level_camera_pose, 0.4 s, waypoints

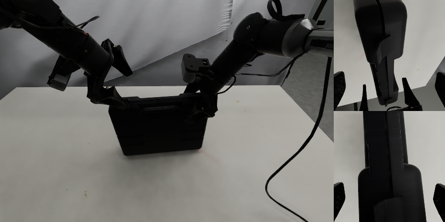R 55 298 350, -54 84 3, 0 -4 100, 96. L -108 217 330, 44 87 24, -4 -25 97, 98. Camera 489, -1 67 74, 100 2 0
R514575338446584503500496600096 L473554333544587524496475597098

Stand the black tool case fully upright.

R517562336445582515505485599096 L473554333544586525496475597099
